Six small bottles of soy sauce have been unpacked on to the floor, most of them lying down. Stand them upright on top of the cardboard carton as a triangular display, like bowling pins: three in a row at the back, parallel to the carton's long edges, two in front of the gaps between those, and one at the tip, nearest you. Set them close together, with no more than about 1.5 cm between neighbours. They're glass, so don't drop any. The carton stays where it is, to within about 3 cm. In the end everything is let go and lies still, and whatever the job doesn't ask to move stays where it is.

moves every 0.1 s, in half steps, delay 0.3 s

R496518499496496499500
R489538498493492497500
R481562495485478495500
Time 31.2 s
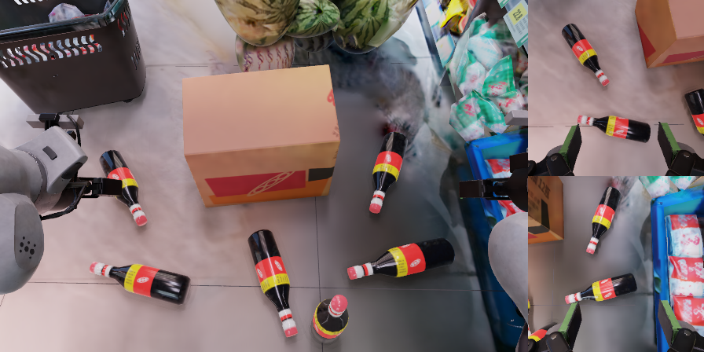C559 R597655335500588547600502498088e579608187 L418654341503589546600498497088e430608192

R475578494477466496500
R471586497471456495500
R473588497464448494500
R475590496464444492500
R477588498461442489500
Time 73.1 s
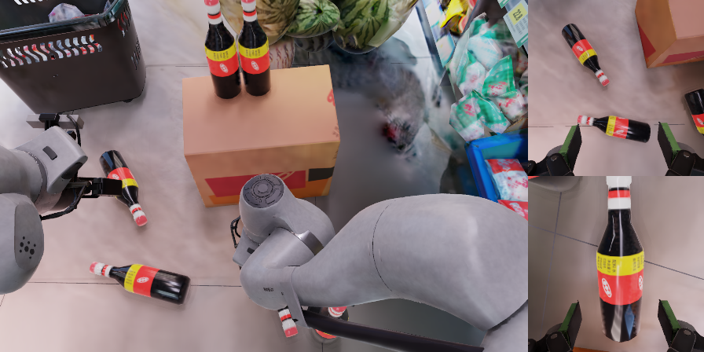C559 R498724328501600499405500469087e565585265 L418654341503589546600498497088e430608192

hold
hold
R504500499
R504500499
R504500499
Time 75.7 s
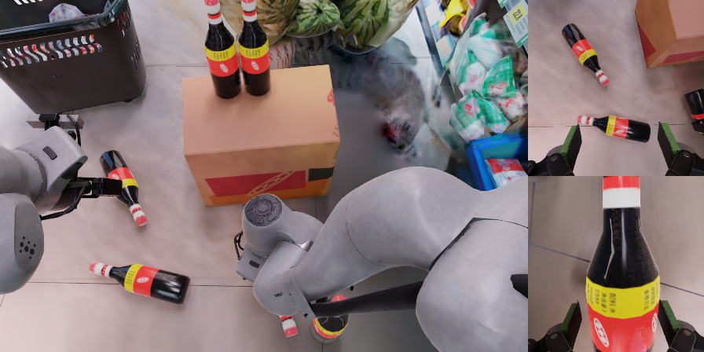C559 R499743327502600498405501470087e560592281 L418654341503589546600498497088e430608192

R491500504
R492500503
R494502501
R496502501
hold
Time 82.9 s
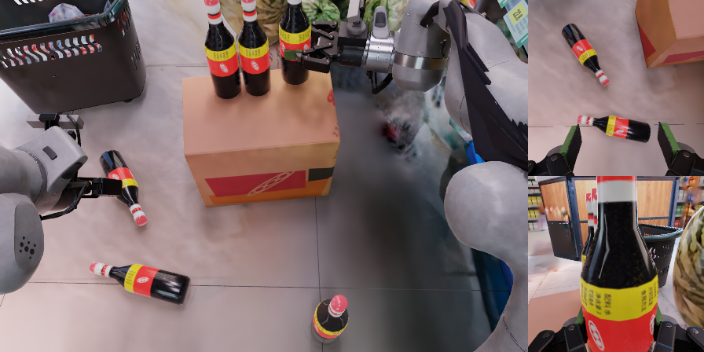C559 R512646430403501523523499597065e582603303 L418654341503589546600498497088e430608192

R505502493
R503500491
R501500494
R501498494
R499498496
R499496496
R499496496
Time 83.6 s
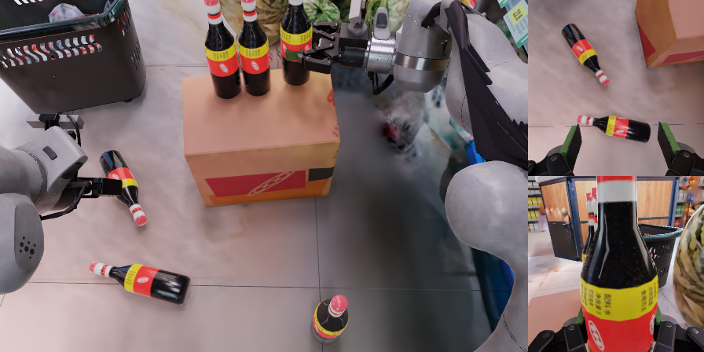C559 R512646430403500523523500597065e582603302 L418654341503589546600498497088e430608192

R499496496
hold
hold
hold
hold
hold
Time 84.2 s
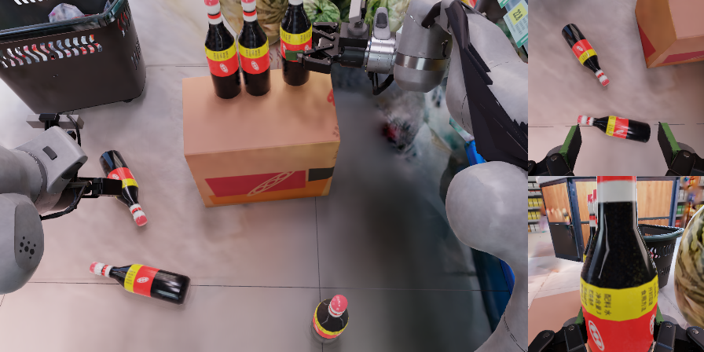C559 R512645429403500523523501597065e582602302 L418654341503589546600498497088e430608192

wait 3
R491512506
R481520509502500502490
R483520509
R480528514
R481530518
R482530522
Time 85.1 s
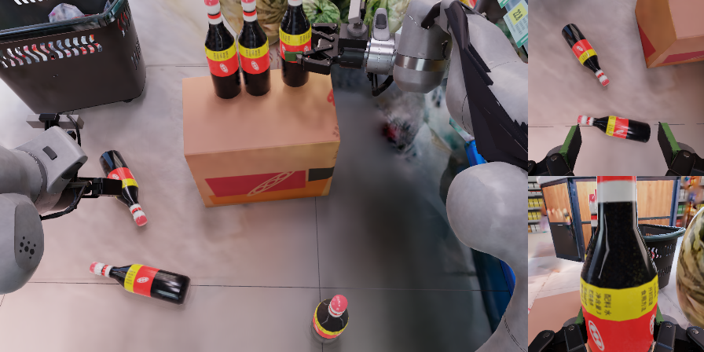C559 R511646428402500522522501598065e582602302 L418654341503589546600498497088e430608192

R482530522
R482528522504502501490
R483526521506502501490
R484526523506502501490
R484526523506502501490
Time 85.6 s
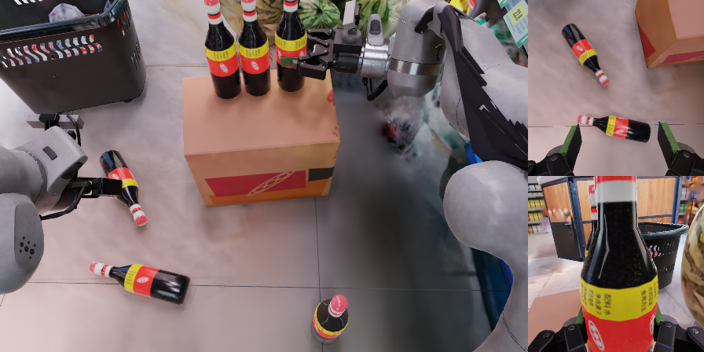C559 R509650428402500522522503598065e582604303 L418654341503589546600498497088e430608192

R484520523506502501490
R486516523506502499490
R488512523506502499490
R488508523506502499490
R488508523506502499490
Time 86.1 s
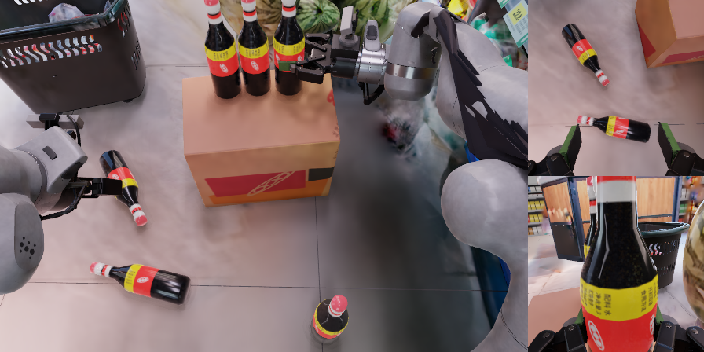C559 R508653428402499522522503598065e582605304 L418654341503589546600498497088e430608192

R487508521506502499490
R489508518
R492508514
R497506509
R503502506
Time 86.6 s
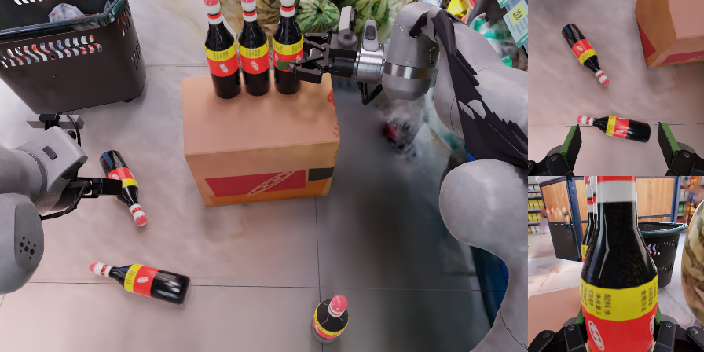C559 R507653430403499522522501597065e582605305 L418654341503589546600498497088e430608192

R504500501
R506498497
R503498495
R501498494
R499498494
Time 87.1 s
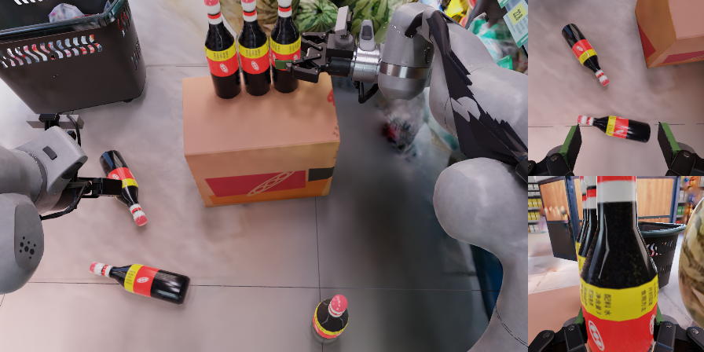C559 R506654432403499523523500597065e581607307 L418654341503589546600498497088e430608192

R499498494
R499498494
R501498494
R501498494
R501498494
R501498494500500500523 L500500500500500502500
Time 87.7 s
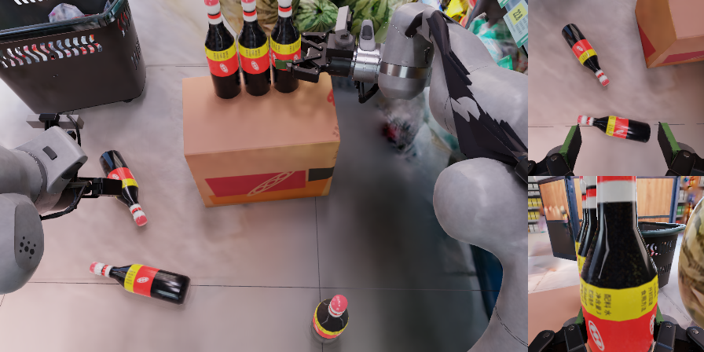C559 R506654432403499523523500597065e581607307 L418654341503589546600498497088e430608192

R501498494500500500523 L500500500501500504500
R519498491500500498523 L496514509499506504500
R538506485499502494515 L491526518499512504500
R565528476493506481500 L485542531495526505500
R583546463486510470500 L481556540491538504500
R593554443480518455500 L480566546487552504500
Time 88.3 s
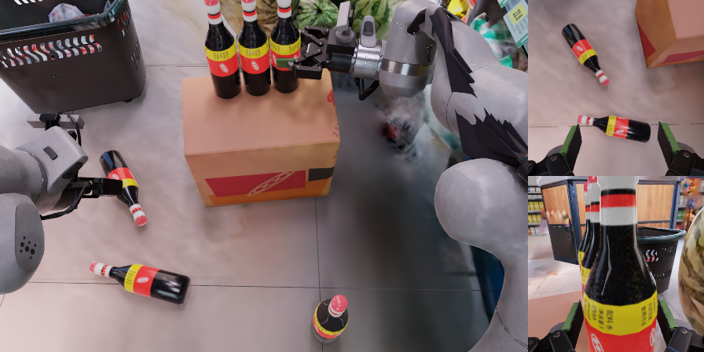C559 R508648431403497523523498597088e581604303 L418655341503589545600499494088e428606195

R597558428476524443500 L483566552483560505500
R597556407473532438500 L484560556483564507500
R598554389472534436500 L482554558481564509500
R605556371468538437500 L478554561482564511500
R611558358469540439500 L476556559482564513500
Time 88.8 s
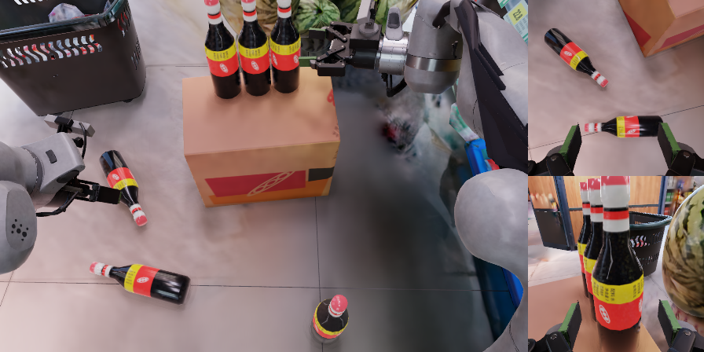C559 R522647426407516533534500594088e582595291 L415665346514592537594499466088e422599204

R619558349468544445500 L474560558482566515500
R622554344468546449500 L473562554481566518500
R626552339468548455500 L471564552481566520500
R626548341470550459500 L471564552481564520500
R626542341471552463500 L471564552483564521500
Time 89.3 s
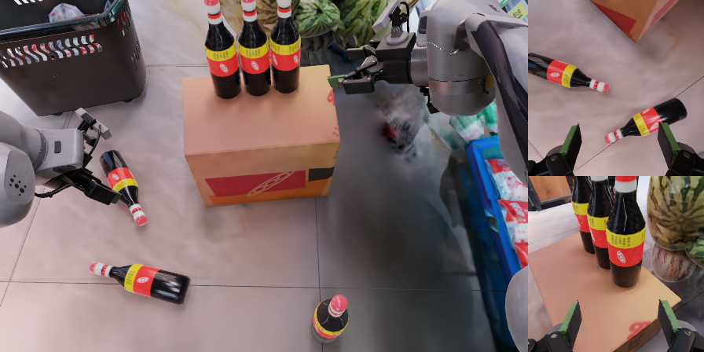C559 R543649402430551550560503580088e580583257 L411676356520596521571501429088e413588226

R631538344471554465500 L469564552484564523500
R631534346472556466500 L469564552486564525500
R632532350472558466500 L469564552487564527500
R629530357472560468500 L469562552489564528500
R625528360470560471500 L467562555493564530500
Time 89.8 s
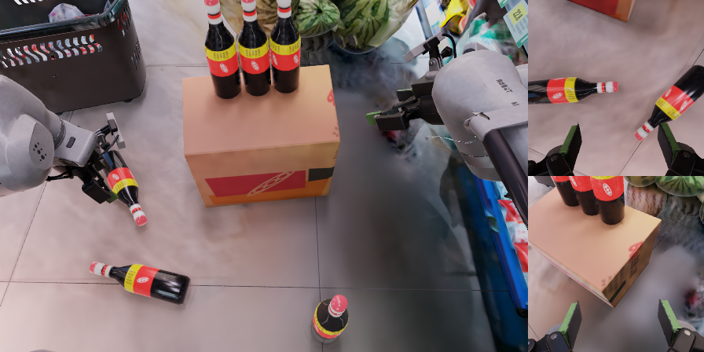C559 R564651376457570557583506556088e574586225 L407688364514599506538501407088e414583247

R622524364471560475500 L467562557495564529500
R622522366469560477500 L467562555497564529500
R620518375474556478500 L467562555499564531500
R617516383476554480500 L469560552503564530500
R601514405482542481500 L470558550505564530500
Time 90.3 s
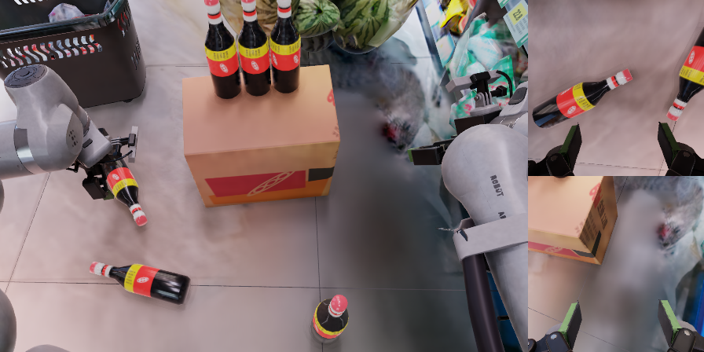C559 R582653351482583553597507522088e558598204 L403699372499600500499500400088e420583264

R588514423485532482500 L474556547507564529500
R566512450489520484500 L477556543509562529500
R551512468491512485500 L480556538509562527500
R542510482493508485500 L485556531511564525500
R536510487493504485500 L487554529512564524500
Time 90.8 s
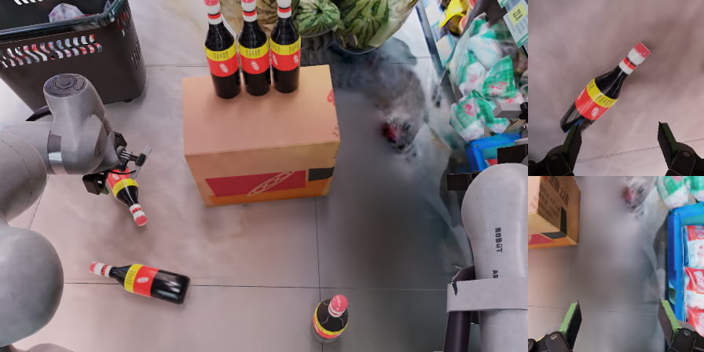C559 R592653338494587550600506501088e547608197 L398707381483598507464501407088e425584274

R537508489493504485500 L484554525516564522500
R535506490493504485500 L480554524518562521500
R531504492494504487500 L479554520517556517500
R524502496496502491500e484500513 L479554520515552516500
R514500499497502494500e484500511 L485550517512540512500
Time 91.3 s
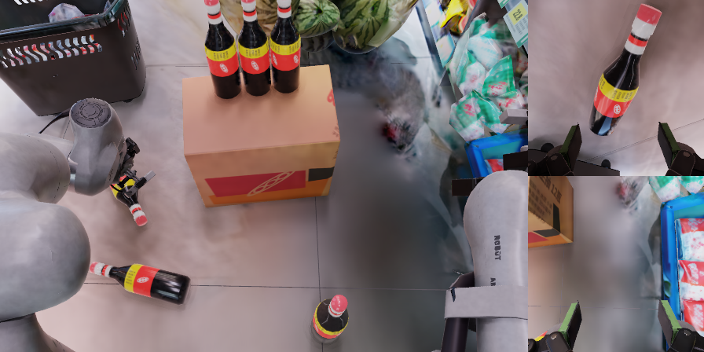C559 R594654336497587548600504499088e545610197 L396716389474593525431501427088e428587282

R508500501 L486546515508532511500
L491534508505520507500
R498498502 L494522501503512504500
R496496503 L496508501500508502500
R496496503 L496500501500506502500
